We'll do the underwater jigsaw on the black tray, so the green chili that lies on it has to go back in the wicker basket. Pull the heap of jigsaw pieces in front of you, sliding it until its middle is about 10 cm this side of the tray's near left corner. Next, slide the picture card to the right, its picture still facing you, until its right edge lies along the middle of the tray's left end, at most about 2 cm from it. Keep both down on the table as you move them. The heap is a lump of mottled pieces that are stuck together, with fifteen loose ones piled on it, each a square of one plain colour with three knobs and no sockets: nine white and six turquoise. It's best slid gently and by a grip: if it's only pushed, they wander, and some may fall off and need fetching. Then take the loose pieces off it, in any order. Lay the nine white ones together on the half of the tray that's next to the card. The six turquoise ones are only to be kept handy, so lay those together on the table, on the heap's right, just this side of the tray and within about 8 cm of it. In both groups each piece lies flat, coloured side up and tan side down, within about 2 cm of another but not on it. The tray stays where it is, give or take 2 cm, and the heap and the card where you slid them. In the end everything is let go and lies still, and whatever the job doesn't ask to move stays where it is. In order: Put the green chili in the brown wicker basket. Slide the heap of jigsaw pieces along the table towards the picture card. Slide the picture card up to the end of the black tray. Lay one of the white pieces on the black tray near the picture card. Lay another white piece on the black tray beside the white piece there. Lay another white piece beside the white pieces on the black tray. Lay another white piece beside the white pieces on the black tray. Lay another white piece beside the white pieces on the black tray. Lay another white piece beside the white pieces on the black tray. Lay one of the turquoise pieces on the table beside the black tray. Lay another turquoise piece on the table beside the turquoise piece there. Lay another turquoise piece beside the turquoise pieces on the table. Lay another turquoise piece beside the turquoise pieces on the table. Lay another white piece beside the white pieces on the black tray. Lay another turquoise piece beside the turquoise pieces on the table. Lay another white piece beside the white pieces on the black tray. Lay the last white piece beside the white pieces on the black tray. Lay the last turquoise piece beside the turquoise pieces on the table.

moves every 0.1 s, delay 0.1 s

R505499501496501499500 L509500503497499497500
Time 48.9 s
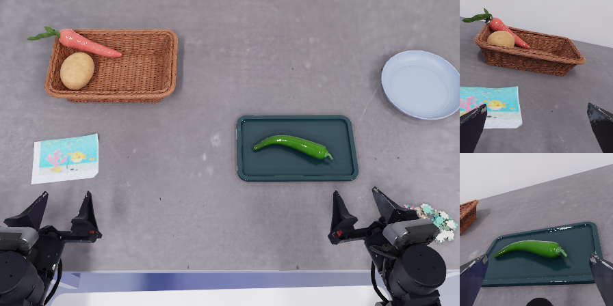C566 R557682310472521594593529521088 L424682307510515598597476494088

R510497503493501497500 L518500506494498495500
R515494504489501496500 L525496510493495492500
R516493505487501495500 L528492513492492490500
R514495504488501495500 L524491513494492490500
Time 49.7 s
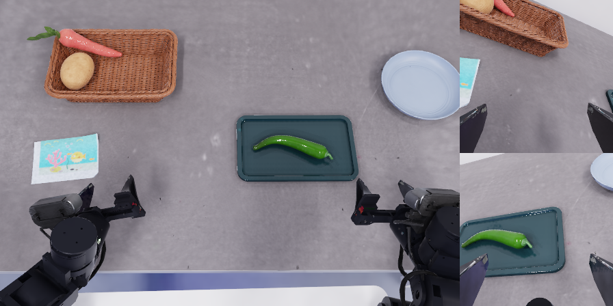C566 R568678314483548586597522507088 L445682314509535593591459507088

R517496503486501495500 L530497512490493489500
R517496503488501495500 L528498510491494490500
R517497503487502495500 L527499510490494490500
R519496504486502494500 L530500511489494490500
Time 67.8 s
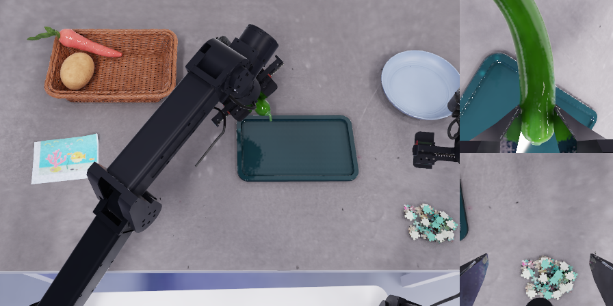C566 R597668323513595529599489489088 L509681361523591535574461554026

L468493507505512508490
L476492507506511505490
L476489514510512503490
L471492516511514505490
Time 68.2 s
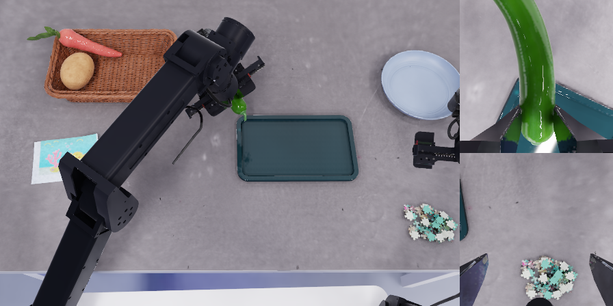C566 R597668323513595529599489489088 L500680361520592534583466544026

L477492513510513504490
L482491513508510503490
L486493510506509504490
L480495510506512506490
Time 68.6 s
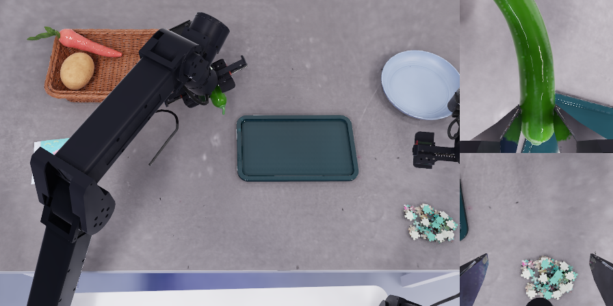C566 R597668323513595529599489489088 L490680365519590539591468528026

L473494513506515508490
L468493517507517509490
L467493517507518510490
L470493515507518510490
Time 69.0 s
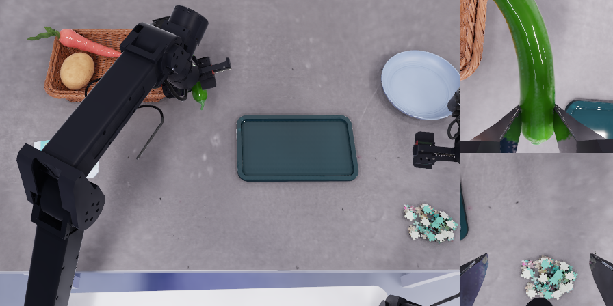C566 R597668323513595529599489489088 L480680369517590540597477511026

L470493514507518510490
L469494514507518510490
L468494515507518510490
L469493516507518510490
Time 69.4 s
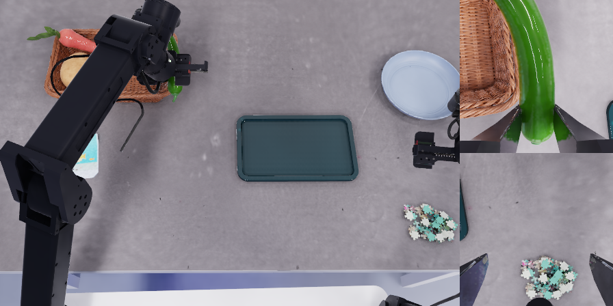C566 R597668323513595529599489489088 L468680373514590541599489489026

L470493516507519510490
L471493516507519510490
L471493517508518509490
L471493518508518509490
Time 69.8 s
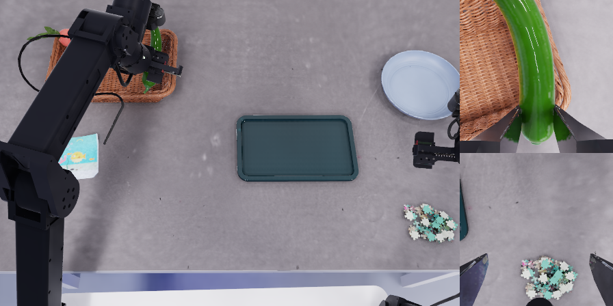C566 R597668323513595529599489489088 L453680379512589544594505465026

L471493517507518509490
L471493516507519510490
L474495516507517509490
L484496512505513505490
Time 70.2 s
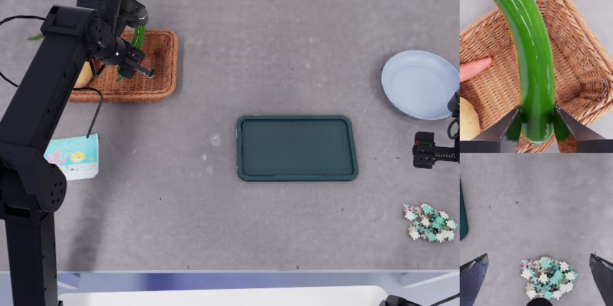C566 R597668323513595529599489489088 L442679383510588547585518450026

L488497510504511504490
L490497509504510503490
L492496509504509502490
L493496508503508501490
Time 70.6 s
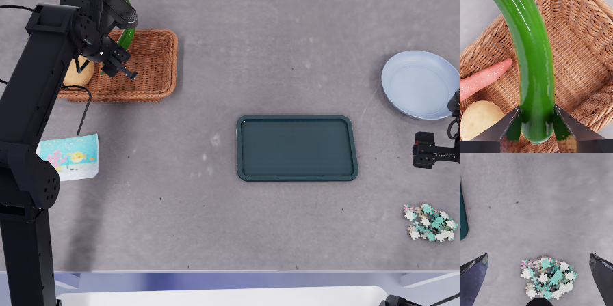C566 R597668323513595529599489489088 L435679386509587549575526440026

L494496507503507501490
L497496506503506500490
L498496506503505500490
L498496506502505500490
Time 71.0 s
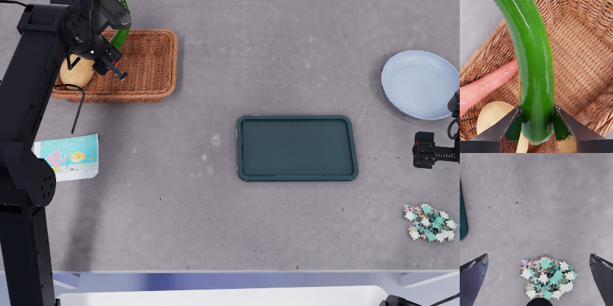C566 R597668323513595529599489489088 L431679387508587549571530436026

L497496506502505500490
L498497504502505499490
L501497503502503498490
L504497502502502498490
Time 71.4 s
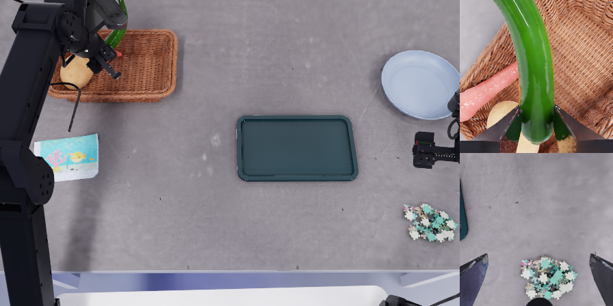C566 R597668323513595529599489489088 L429679388508586550567532433026

L505496502501502498490
L505494502501502498490
L505494501502501497490
L504498500
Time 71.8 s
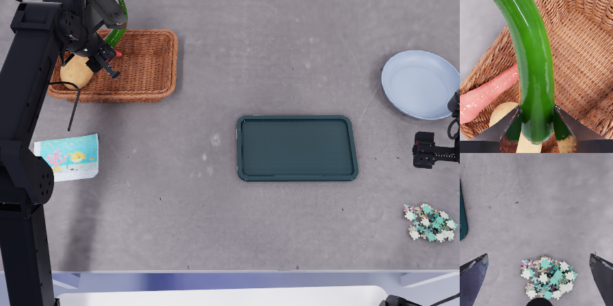C566 R597668323513595529599489489088 L429679389510586550567532433026

L502498501
L501496501
L501496501
L501498501
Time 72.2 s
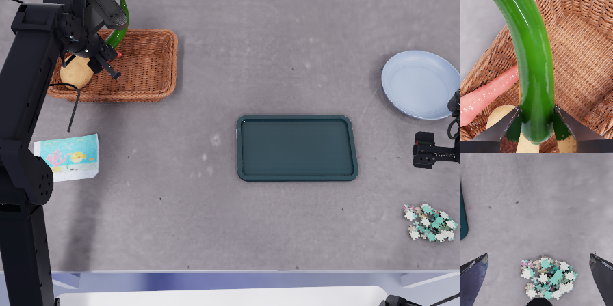C566 R597668323513595529599489489088 L430679389511586551567531432026

hold
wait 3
L501505501499503503490
L502511502498505505490
L503523502495509509490
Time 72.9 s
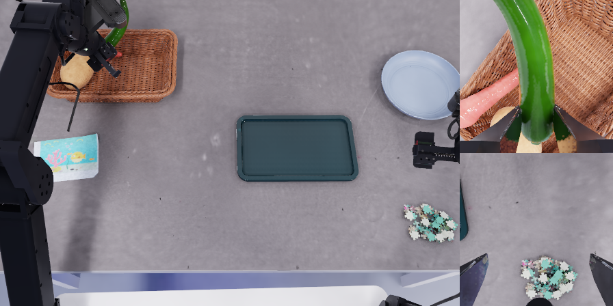C566 R597668323513595529599489489088 L430678390511585552565533432026

L504534502493513513490
L503538501494514515490
L502536501495513514490
L500525501497509510490
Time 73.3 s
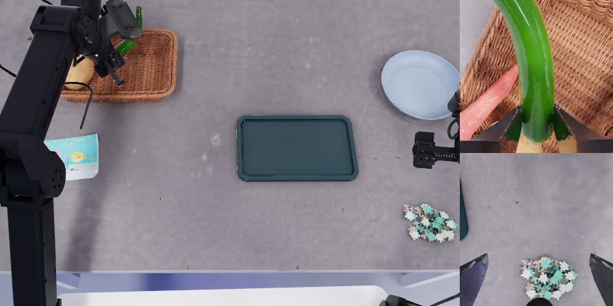C566 R597668323513595529599489489088 L432687391507589545551536422026

L498523500497507508490
L497520500497505507490
L497523499496504507490
L498522497496504506490
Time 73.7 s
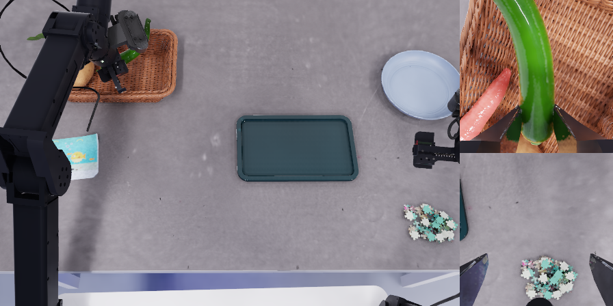C566 R597668323513595529599489489088 L432693392503590543541538417026

L499516497497504504490
L499513498498503503490
L498513498497501503490
L498515498495501503490
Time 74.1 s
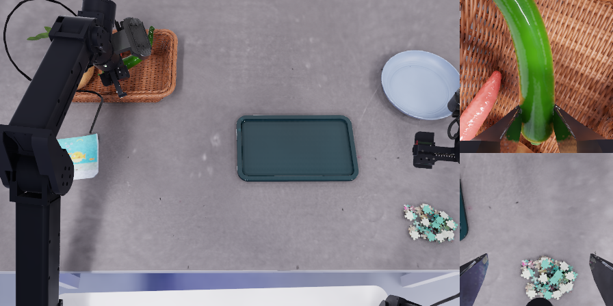C566 R597668323513595529599489489088 L432697392502591541537537415026

L498516497494501503490
L498515495494501503490
L498511495495500502516
L499508496497500502516
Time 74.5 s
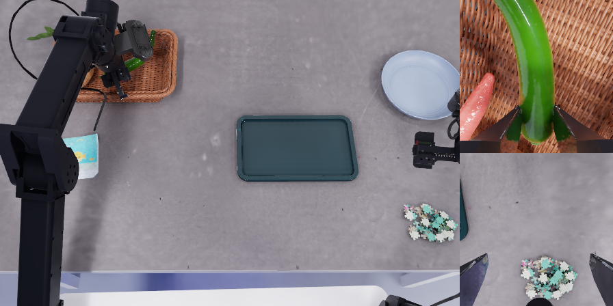C566 R597668323513595529599489489088 L432700392501593537536534413030

L499507497497500502511
L499507497
L498507496
L498508496
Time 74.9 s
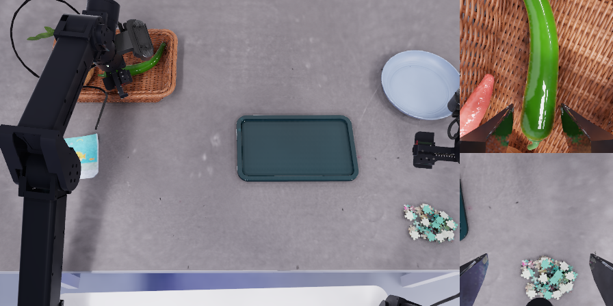C566 R597668323513595529599489489088 L432700392501593537536534413041

L498507497
L499505498
L499502499
hold
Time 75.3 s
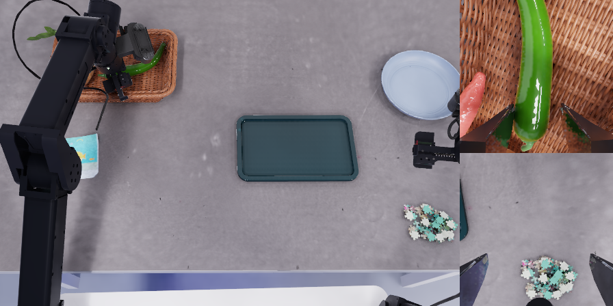C566 R597668323513595529599489489088 L432702391500594534536532412041

hold
hold
hold
hold
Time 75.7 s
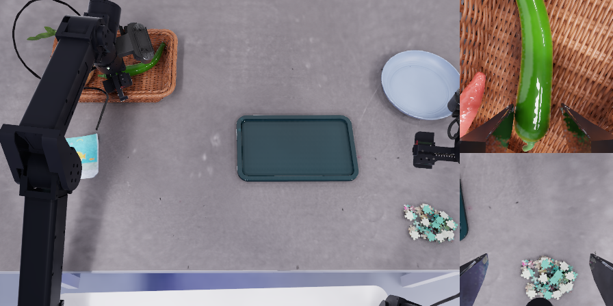C566 R597668323513595529599489489088 L432701391500594535536533413041

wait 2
R501502498500496500500 L500489498
R502504497499492499500 L500477497
R503507495498486498500 L499467492500498499500
R504509495497482498500 L497467486498495499500
R502507497498486499500 L497477487498495499500
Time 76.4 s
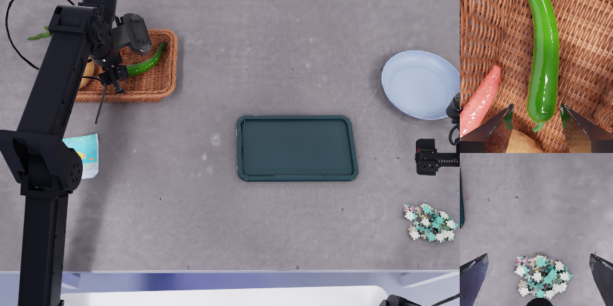C566 R599671321511595528599487503088 L431691390500594535537533413041

R502507497498484499500 L493489482497490498500
R503509495497481498500 L488500475495484496500
R505512493496478498500 L486496474497479495500
R504512494496477498500 L484493476499478495500
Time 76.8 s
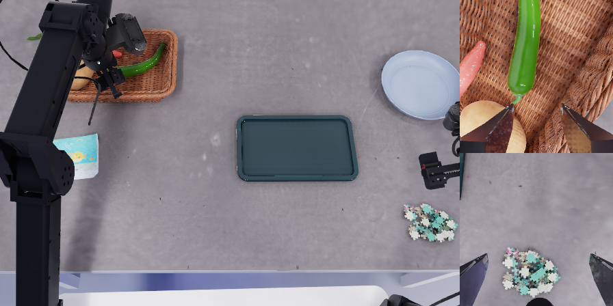C566 R600673320508596527597486521088 L430689382498596529548527417041

R503512494496477498500 L484496475498478496500
R503512493496477498500 L485497474497478496500
R503512493496477499500 L485497473497478495460
R503512493496476499500 L484497473497477495460
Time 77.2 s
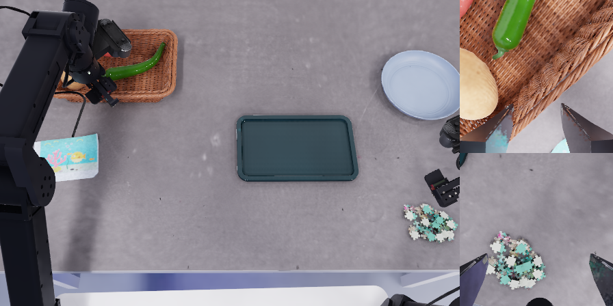C566 R604678317505597523585484550088 L424688370495597523572520433027

R502512492496476499500 L485496473498477495473
R502512491496476499500 L487497472497478495492
R502512492496477499500 L487497472497478495500
R501512492495477500500 L486498472497478495500
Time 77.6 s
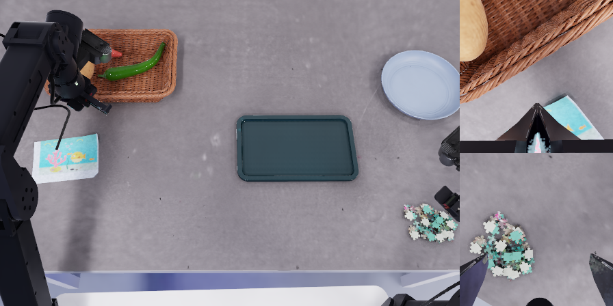C566 R607682315502598519567484573088 L418688359493598517588514455000

R501512491495477500500 L486498471496478495500
R502512491495477499500 L487497471496478495500
R502512490495477499500 L487497470496478495500
R503513490495477499500 L486497470496478495500
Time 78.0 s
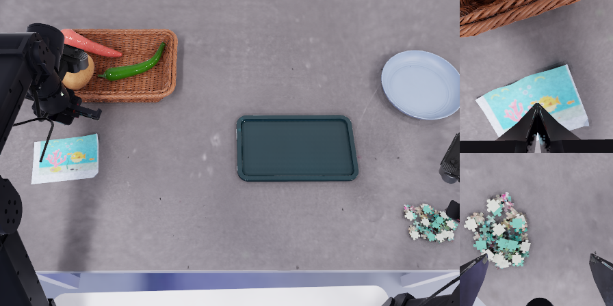C566 R609686313500599515544487589088 L413687349495599510598507480000

R503513489495477499500 L486498470496478495500
R503512490495478499500 L487498472497479496500
R501508492496485500500 L492498481498486497500
R502509492496485499500 L495498486499490497500
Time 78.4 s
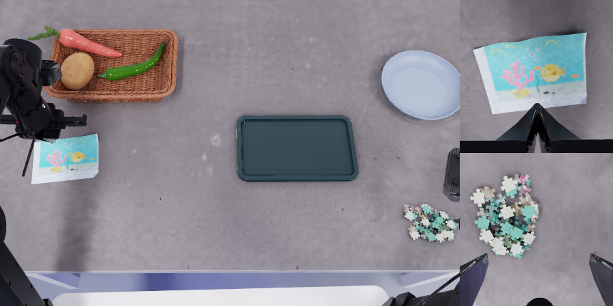C566 R611689311500599510522490597088 L409687340497600505600503501000

R502511491495482499500 L495498486498490497500
R503513489495478499500 L496497490499493499500
R503512490495479499500 L499497495500496500500
R501508492496485500500 L500498497
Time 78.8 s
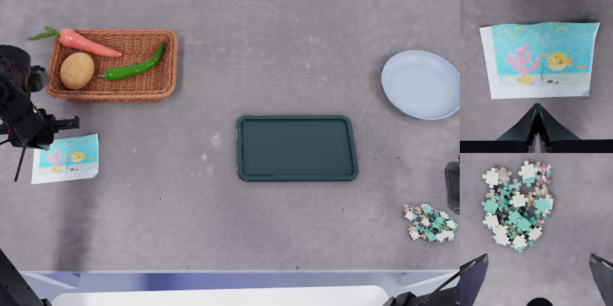C566 R614693309501600506496494600088 L407687336499600503599500511000

R500507493496488500500 L500498497
R500507492496488500500 L500498498
R501508492496488500500 L500498499
R500507492496490500500
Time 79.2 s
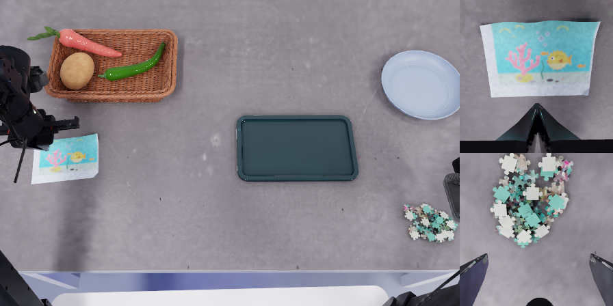C566 R615695308502600504482497598088 L407687336499600503599500512000

R500507492496490500500
R500507492496489500500
R499505493497493501500
R498503495498497501500
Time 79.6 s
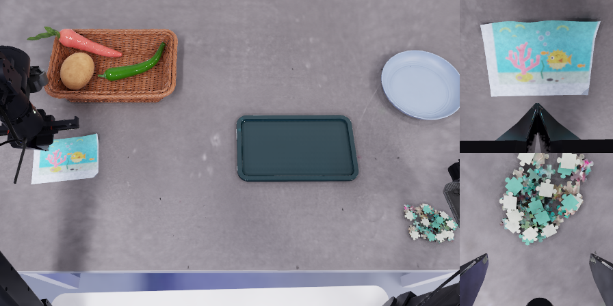C566 R616696307504600502471499596088 L407687336499600503599500512000

R497502496
R496502496498499502500
R496502495498499502500
R496502495498500502500
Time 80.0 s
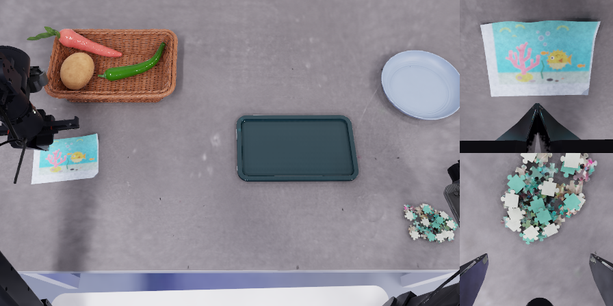C566 R616697307504600502469499595088 L407687336499600503599500512000

R496501496
R497501497
R498501498
R499500499
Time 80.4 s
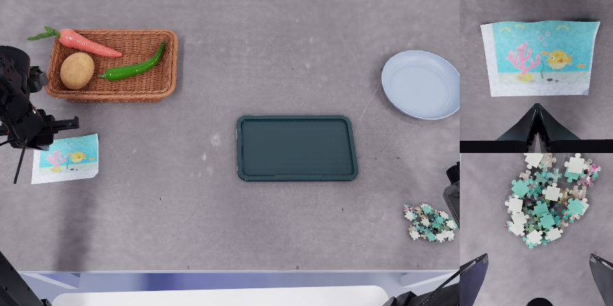C566 R615697306503600500470500595088 L407687336499600503599500512000

hold
hold
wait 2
R498504501500502500500
R495508500500504500500
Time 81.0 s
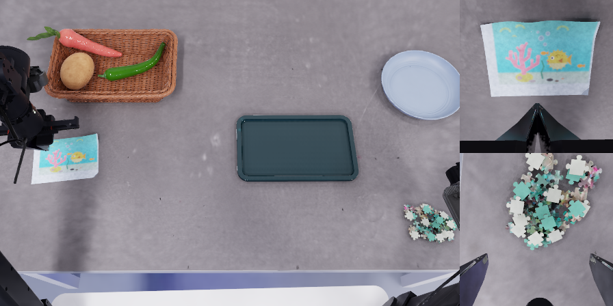C566 R615697305502600500470501595088 L407687336499600503599500512000

R491515500500508500500
R490517501500510499500
R494512503501508499500
R496508503501507499500
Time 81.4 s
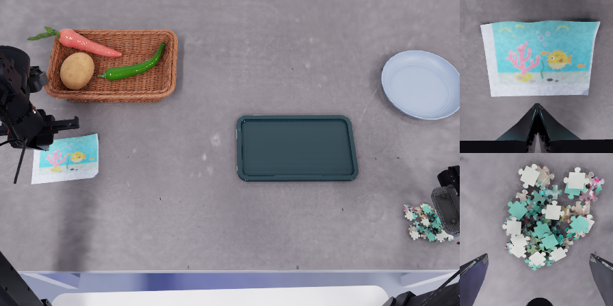C566 R611703305501600499479502598088 L407687336499600503599500512000

R496508502501507499500
R497510501501504499500
R499510502
R501509502
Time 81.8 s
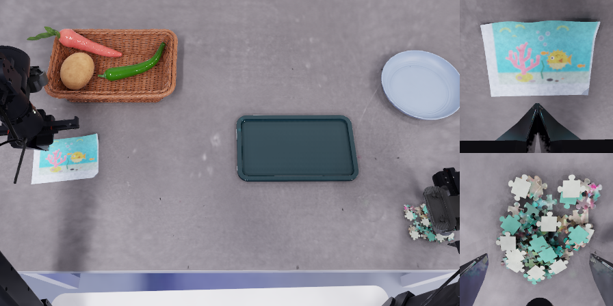C566 R610706304502600499484501599088 L407687336499600503599500512000

R501509502
R501506502
R501506502
R500506501
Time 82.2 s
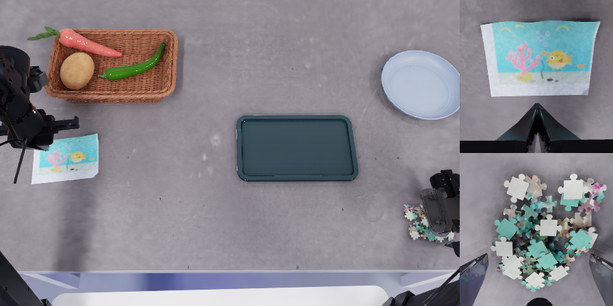C566 R610708305502600499485501599088 L407687336499600503599500512000

R500505501
R500503501
R501502502
hold
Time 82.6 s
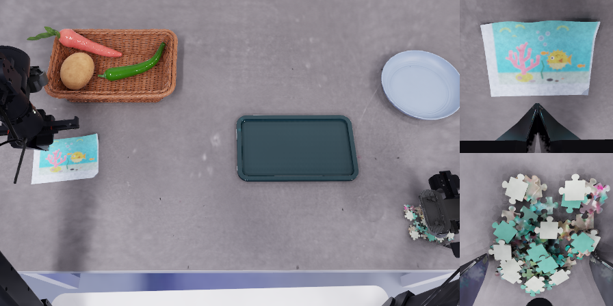C566 R610710305502600499485501599088 L407687336499600503599500512000

hold
hold
hold
R500499501
R500498500
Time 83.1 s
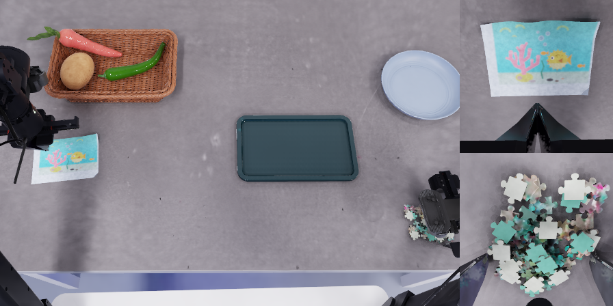C566 R610710305502600500485501599088 L407687336499600503599500512000

hold
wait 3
R500499499500500500495
R500500500500500500495
R500500500500500500490
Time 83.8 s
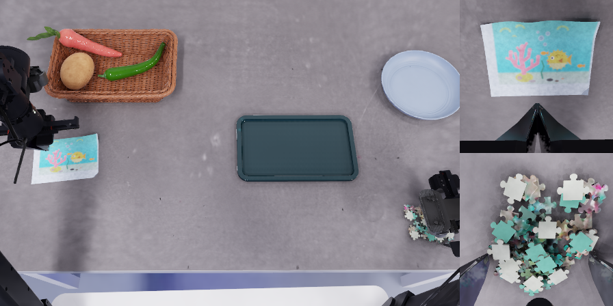C566 R610710305502600500485501599085 L407687336499600503599500512000

R500500500500500500490
R500500500500500500490
R500500500500500500490
R500500500500500500490
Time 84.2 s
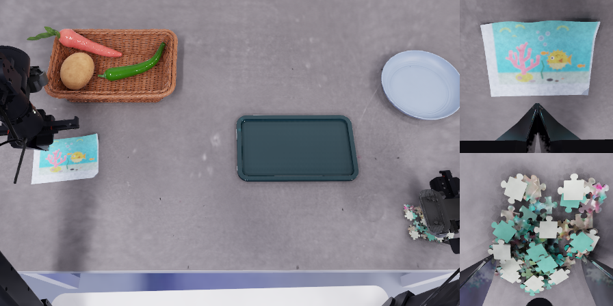C566 R610710305502600500485501599074 L407687336499600503599500512000

R500500500500500500495
R500500500500500500495
R500500500500500500495
R500500500500500500505
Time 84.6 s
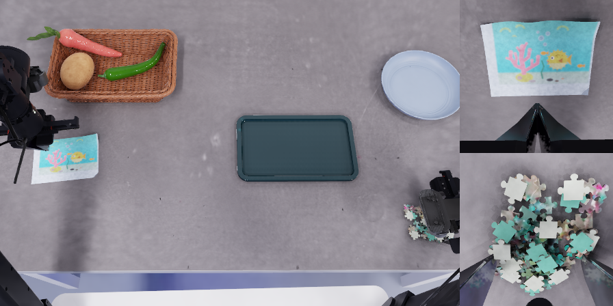C566 R610709305502600500485501599074 L407687336499600503599500512000

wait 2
R497500500
R494501500
R492501500
R492501500
R492501500
R492501500
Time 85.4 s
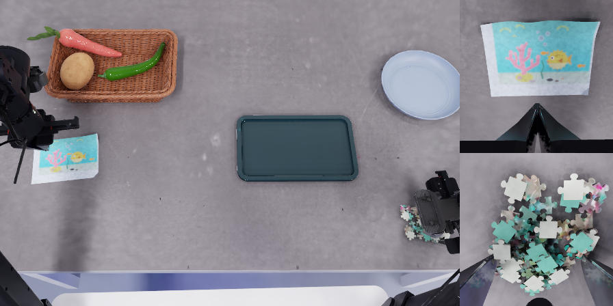C566 R607709305503600500485501599074 L407687336499600503599500512000

R492501500
R491501500
R491501501
R491501501
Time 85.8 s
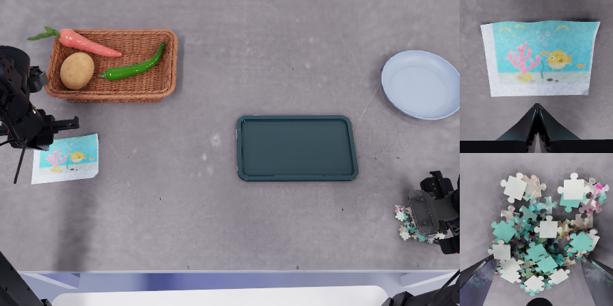C566 R605709305503600500485501599074 L407687336499600503599500512000

R491501500
R491501500
R491501500
R491501500
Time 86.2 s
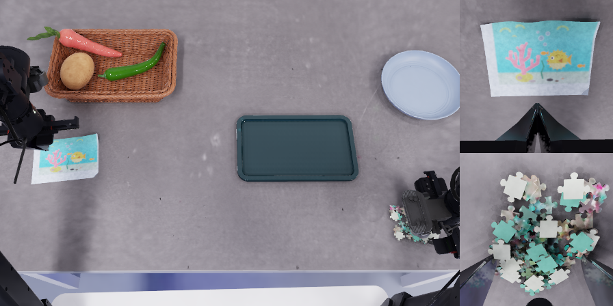C566 R602709305503600500485501599074 L407687336499600503599500512000

R491501500
R491500501
R491500501
R490501500
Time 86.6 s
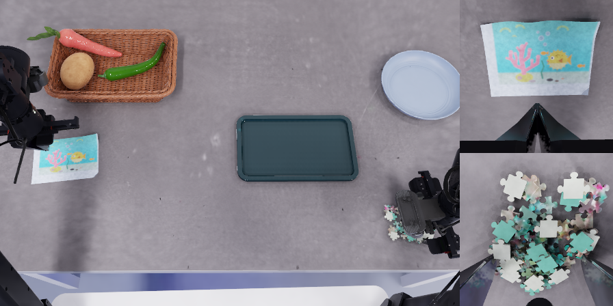C566 R599709305503600500485501599074 L407687336499600503599500512000

R490501500
R491500500
R491500500
R491501500
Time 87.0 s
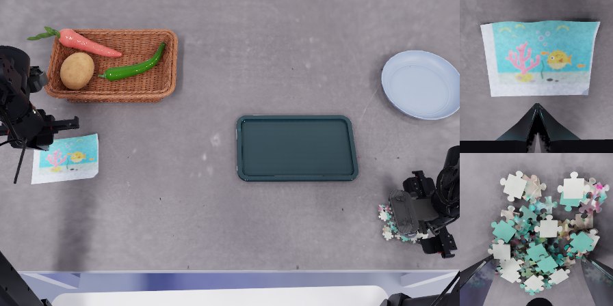C566 R596709305503600500485501599074 L407687336499600503599500512000

R491501500
R491500500
R490501500
R491501500
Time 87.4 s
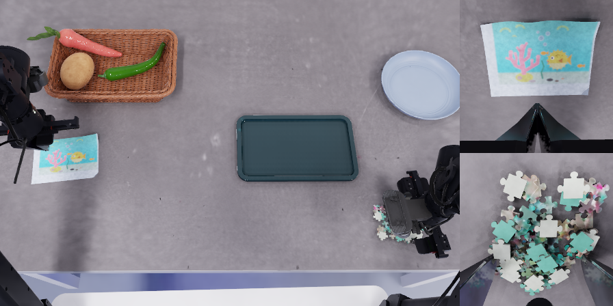C566 R593709305503600500485501599074 L407687336499600503599500512000

R491500500
R491500499
R491501499
R491501500
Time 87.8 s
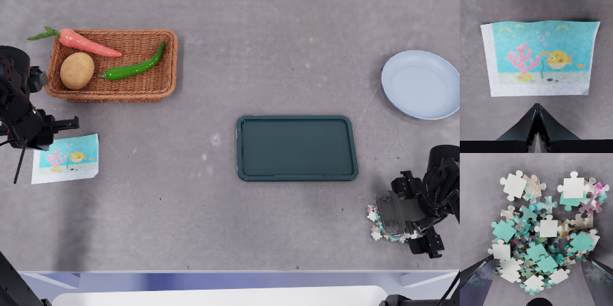C566 R590709304503600500484501599073 L407687336499600503599500512000

R491500500
R490500500
R490501500
R491501500
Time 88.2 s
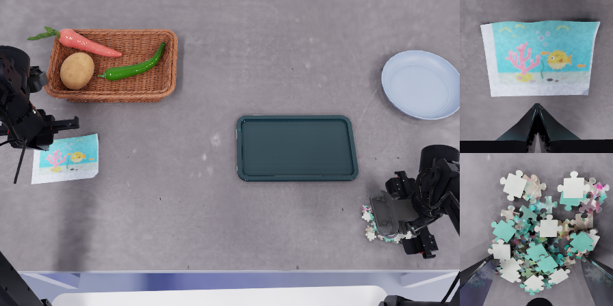C566 R587709304503600500484501599073 L407687336499600503599500512000

R491500500
R491500500
R491500500
R491501500
